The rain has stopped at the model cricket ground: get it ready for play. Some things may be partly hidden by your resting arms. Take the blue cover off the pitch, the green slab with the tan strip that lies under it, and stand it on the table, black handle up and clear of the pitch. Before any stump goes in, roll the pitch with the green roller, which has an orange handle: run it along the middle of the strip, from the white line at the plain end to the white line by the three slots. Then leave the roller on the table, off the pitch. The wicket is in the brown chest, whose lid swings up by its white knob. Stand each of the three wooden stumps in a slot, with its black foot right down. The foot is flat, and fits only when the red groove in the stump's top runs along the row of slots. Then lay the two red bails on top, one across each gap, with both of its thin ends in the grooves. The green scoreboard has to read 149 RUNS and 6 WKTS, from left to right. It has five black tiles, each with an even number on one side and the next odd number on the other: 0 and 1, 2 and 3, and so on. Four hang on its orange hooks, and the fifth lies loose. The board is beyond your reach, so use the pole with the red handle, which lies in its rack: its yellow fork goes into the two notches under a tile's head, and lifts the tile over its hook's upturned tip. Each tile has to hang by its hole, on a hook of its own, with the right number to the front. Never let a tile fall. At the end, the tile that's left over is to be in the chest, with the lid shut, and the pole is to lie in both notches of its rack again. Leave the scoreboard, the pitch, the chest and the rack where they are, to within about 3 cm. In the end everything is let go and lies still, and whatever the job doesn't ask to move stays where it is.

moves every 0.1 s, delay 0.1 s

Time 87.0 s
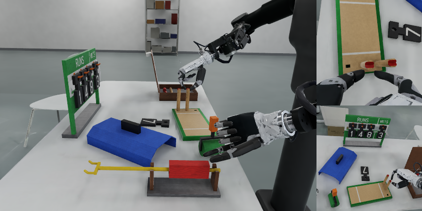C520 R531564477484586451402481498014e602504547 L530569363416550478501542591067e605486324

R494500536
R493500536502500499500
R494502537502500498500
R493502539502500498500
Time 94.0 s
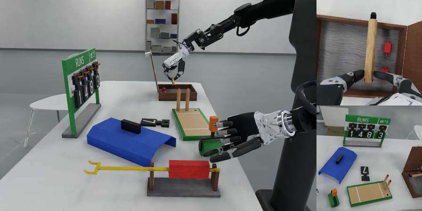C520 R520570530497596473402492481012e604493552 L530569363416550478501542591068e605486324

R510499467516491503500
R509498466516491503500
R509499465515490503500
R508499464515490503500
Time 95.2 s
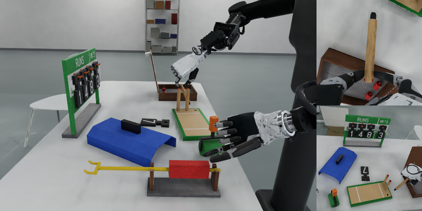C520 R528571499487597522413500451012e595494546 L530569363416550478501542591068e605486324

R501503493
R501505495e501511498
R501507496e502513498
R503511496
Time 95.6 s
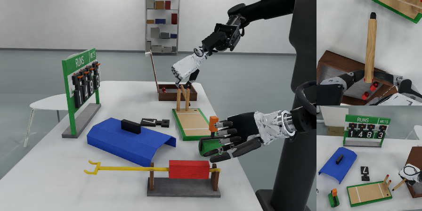C520 R528572497487597522413499450012e594496545 L530569363416550478501542591068e605486324

R502508497
R500504499
R500502501
hold
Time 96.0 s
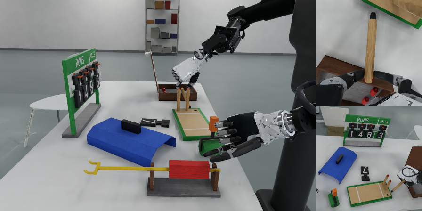C520 R528573496487597522413500450012e594498544 L530569363416550478501542591068e605486324

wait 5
R501501496
R502502493
R503500492496502499500
R505497493492503499500
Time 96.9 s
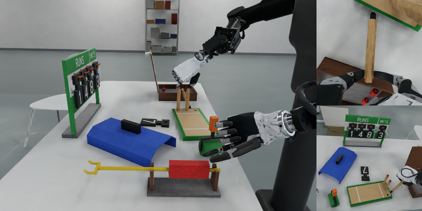C520 R529574495488597521413500451012e595499544 L530569363416550478501542591068e605486324

R505493494489504500500e512507508
R507493493488505499500e514508508
R510495492486507498500
R510494491485507498500
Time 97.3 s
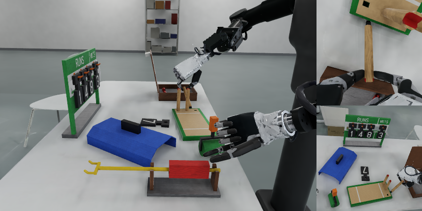C520 R531571492490599504409492460012e599501546 L530569363416550478501542591068e605486324

R509494490484507498500
R509494490484507498500
R509495490485506498500
R508495489485506498500
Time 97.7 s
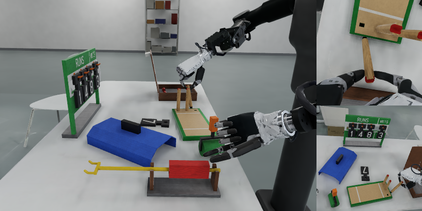C520 R534568488491598483405486472012e604503549 L530569363416550478501542591068e605486324

R507496488484507498500e514512503
R506497488484507498500e514513502
R506501492490504498500
R504500491492503499500
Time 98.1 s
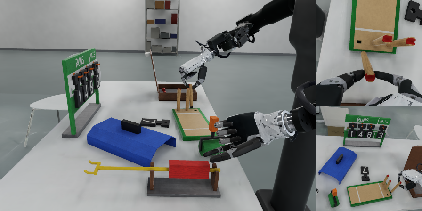C520 R536567484491593464402484485012e609506550 L530569363416550478501542591068e605486324

R502497490490504500500
R503498490489504499500
R502499491490504499500
R501499491491504499500
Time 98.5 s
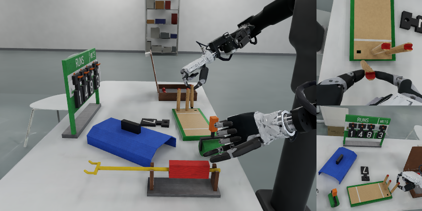C520 R536566481489587453402483493012e611508550 L530569363416550478501542591068e605486324

R501499491490503499500
R501499493492502499500
R501500497497501499500
R501500498
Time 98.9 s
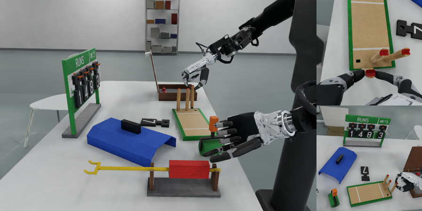C520 R537566479488583445401484498012e612510550 L530569363416550478501542591068e605486324

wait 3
R500495500500500501500
R501491502
R502490500500501501500
R502492497501502502500
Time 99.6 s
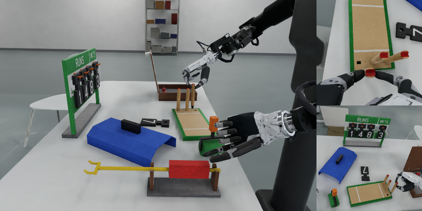C520 R537564478487583445401484498012e612510550 L530569363416550478501542591068e605486324

R503495493
R505499491
R503500494
R502500495
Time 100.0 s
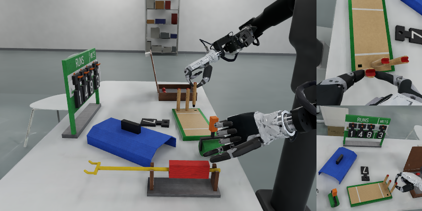C520 R539562476486583445402482499012e612511549 L530569363416550478501542591068e605486324

R502500495501501501500
R503500494
R503501493
R503502494
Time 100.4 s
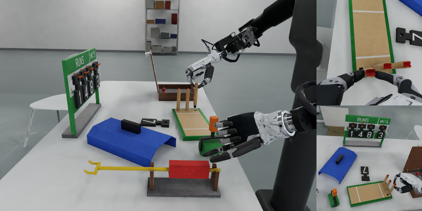C520 R540563473484583446402482500012e612512548 L530569363416550478501542591068e605486324

R502501496
Re503505498
Re503504499
hold
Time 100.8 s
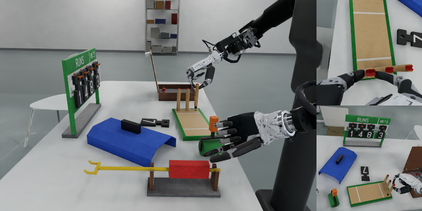C520 R540563472484583446402482500012e612513548 L530569363416550478501542591068e605486324

hold
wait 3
R499502500
R499503500
R500505500
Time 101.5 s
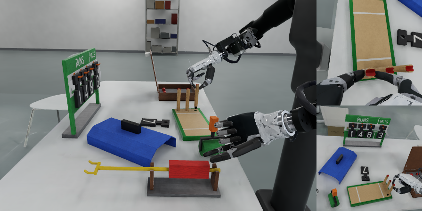C520 R540564472484583446402481500011e612514547 L530569363416550478501542591068e605486324

R500506500
R500507500
R501508501
R501505501e505506498
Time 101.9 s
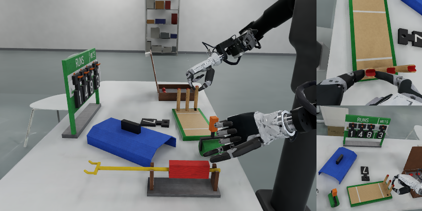C520 R540565472484583446402481500011e612515547 L530569363416550478501542591068e605486324

R501503501e504506498
R501502501
R500502501
hold
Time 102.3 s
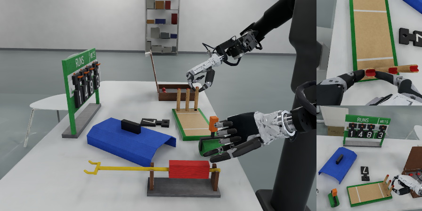C520 R540566472484583446402481500011e613516546 L530569363416550478501542591068e605486324

R500504500
R500506500501500500500
R500504500501500500514
R500502500500501500514
R500501500500501500505
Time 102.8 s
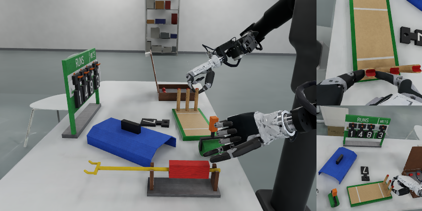C520 R540567472484583447402481500013e613517546 L530569363416550478501542591068e605486324

hold
hold
hold
R500492509
R499483518
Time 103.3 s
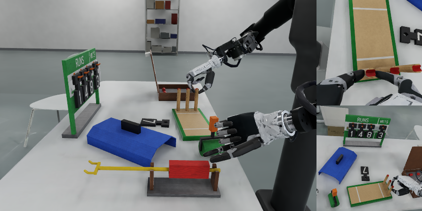C520 R540566473484583447402482500014e614515547 L530569363416550478501542591068e605486324

R492487528505500501500
R487496533509501501500
R485498533510502501500
R484499532510501501500
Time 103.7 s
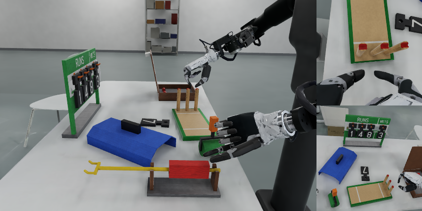C520 R536564486483589457402481499014e614510551 L530569363416550478501542591068e605486324

R483499533510501501500e500494503
R482499534511502501500e500495502
R491501520506501501500
R490501520506501501500
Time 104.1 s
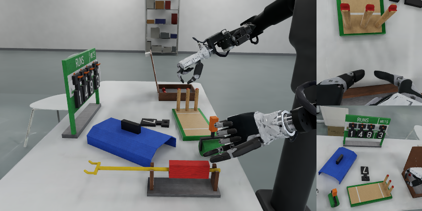C520 R531564496482593467402480498014e614507552 L530569363416550478501542591068e605486324

R487503528509501500500
R483502533511502501500
R489500520506501501500
R490502519506501501523
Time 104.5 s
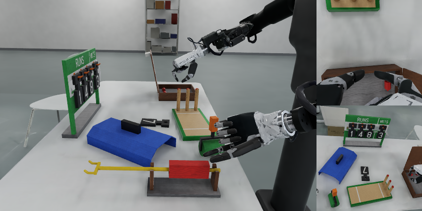C520 R526565507481596479402480498014e612505552 L530569363416550478501542591068e605486324

R487506527509501500523
R484507531510501500512
R489502518506501501500
R490505517506501501500
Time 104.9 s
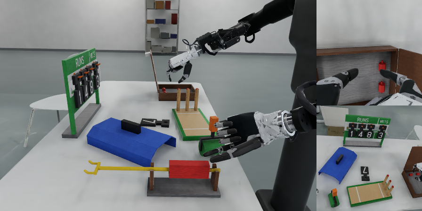C520 R521568517480597491402480497033e610505551 L530569363416550478501542591068e605486324

R487510525509501500500
R485510527509501500500
R489505516505501501500e496506495
R492505512504501501500e497507495
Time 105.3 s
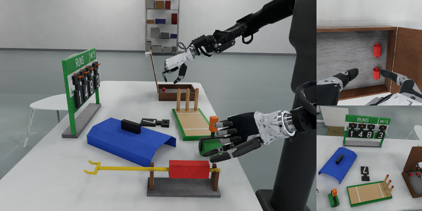C520 R515571528479598503402479496033e608506550 L530569363416550478501542591068e605486324

R494509513505500500500
R494508513504500500500
R493504509503501500500
R494503507503501500500
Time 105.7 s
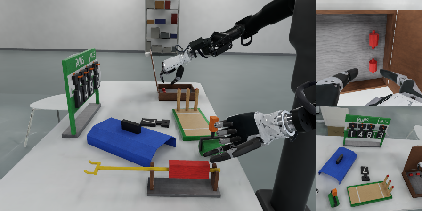C520 R513574532479597509402480495033e606507548 L530569363416550478501542591068e605486324

R495502506
R496502506502500500500
R496502505
R496502504502500501500
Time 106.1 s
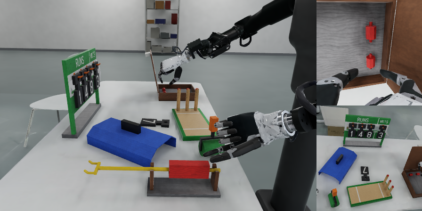C520 R511576535479597512402480495033e605508547 L530569363416550478501542591068e605486324

R496502505
R498501503
hold
hold
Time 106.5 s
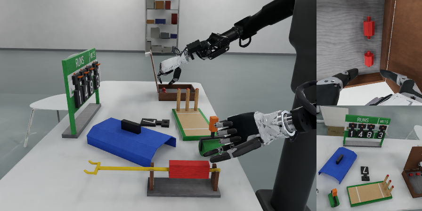C520 R511576536479597513402479495033e604508547 L530569363416550478501542591068e605486324

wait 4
R500506500501501500496
R501513500
R502517499500502499500
R502518499
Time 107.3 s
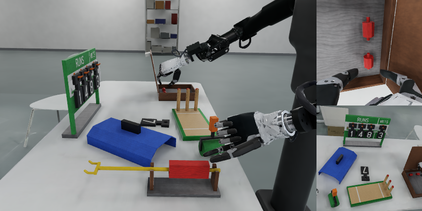C520 R511580537479597514402479496033e604510545 L530569363416550478501542591068e605486324

R501513499
R501510499
R501507500500501500495
R502506499500501500495
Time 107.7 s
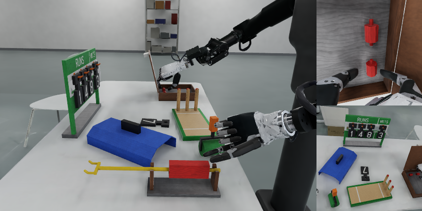C520 R510584536479597514402479497032e603512543 L530569363416550478501542591068e605486324

R501505500500500500492
R502505500500500499492
R502504500500500499492
R502503499500500499492
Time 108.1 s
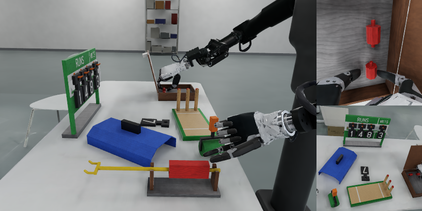C520 R510584536479597514402479497020e603513543 L530569363416550478501542591068e605486324

R502502500500500499493
R501502500500500500495
R501502500499500500495
R501502500500500499495
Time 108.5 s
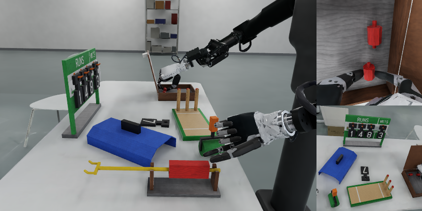C520 R510585536478597514402479497014e603513543 L530569363416550478501542591068e605486324

R501501500500501499495
R501498500500501500506
R501495500
R502484500
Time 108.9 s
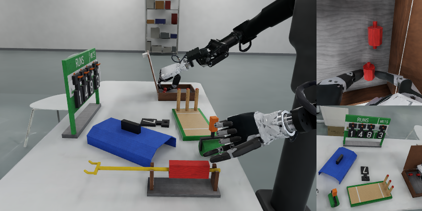C520 R511584536480597514402480498014e604512544 L530569363416550478501542591068e605486324

R502473501
R502469503
R502468503
R500480502
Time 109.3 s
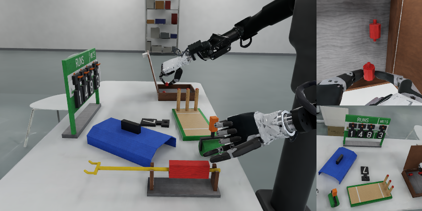C520 R513574536480597514402480498014e605508547 L530569363416550478501542591068e605486324

R498491502
R499497501
R498497501
R498498501
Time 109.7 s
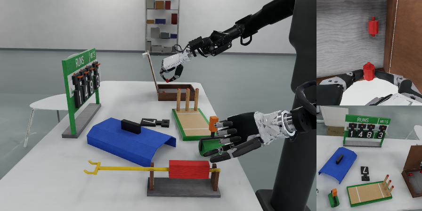C520 R513572536479597514402479498014e606506549 L530569363416550478501542591068e605486324

R498498501
R499498500
R499498500
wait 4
R502497489502492498500
R504495479504484496500
R505494476504482496500
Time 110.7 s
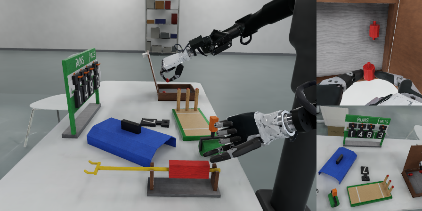C520 R514571531480597514403482486014e606505549 L530569363416550478501542591068e605486324

R505493477504483497500
R505493476505483497500
R505493476505483496500
R505493475505482496500
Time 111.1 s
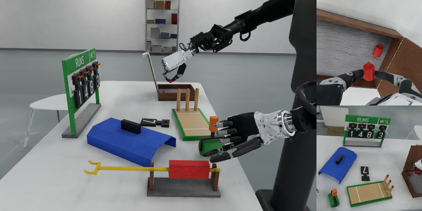C520 R516569521482597516409489461014e605500550 L530569363416550478501542591068e605486324

R504493476505482497500
R504493475504483497500
R504493475504483496500
R504493475505482496500
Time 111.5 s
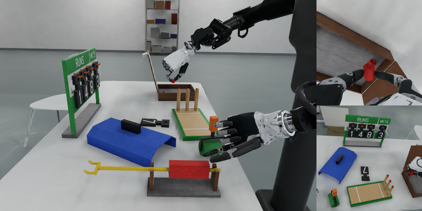C520 R519566511483597517422497438014e601496550 L530569363416550478501542591068e605486324

R504493475505482497500
R504493475504483497500
R504493474504483497500e483483491
R503493474505482497500e481480489
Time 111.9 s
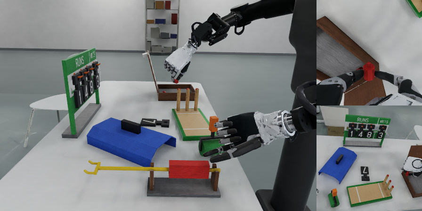C520 R522565501484597519441506420014e596492547 L530569363416550478501542591069e605486324

R500489474505482497500
R501491473505482497500
R504493473504482497500
R504493473504482497500
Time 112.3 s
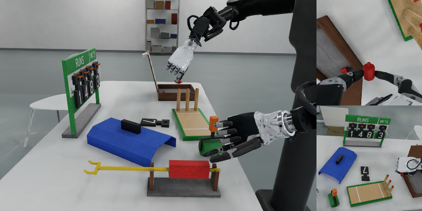C520 R523561490483596521465514407014e589486541 L530569363416550478501542591069e605486324

R503494474505482497500e480479478
R504494473505482497500e479476475
R500489475504484498500
R500493483503490499500
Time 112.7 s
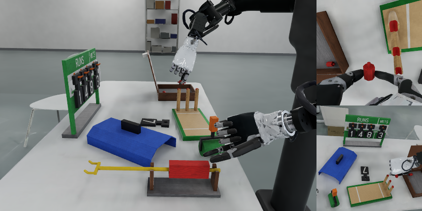C520 R525559480483596523490521403014e582480533 L530569363416550478501542591069e605486324

R502497487503492499500
R503498488503491498500e491486482
R502498488502492498500e491484481
R498495490502493500500
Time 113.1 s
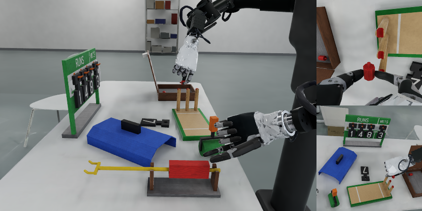C520 R526558475482596524502524403014e579477528 L530569363416550478501542591069e605486324

R500497492502494499500
R501500496501497499500
R500504498e497491491
R500507499e497491491
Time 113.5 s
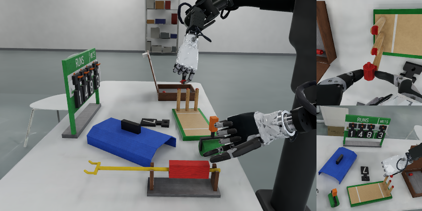C520 R527558473483596523507525403014e577475524 L530569363416550478501542591069e605486324

R498505498
R500505499
R500504500
R500502501
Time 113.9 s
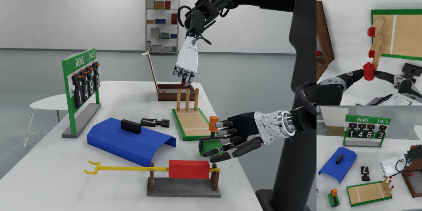C520 R526559472482595524507525403014e577474522 L530569363416550478501542591069e605486324

hold
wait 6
R500503500501499500500
R500506500
R500505499501500499500
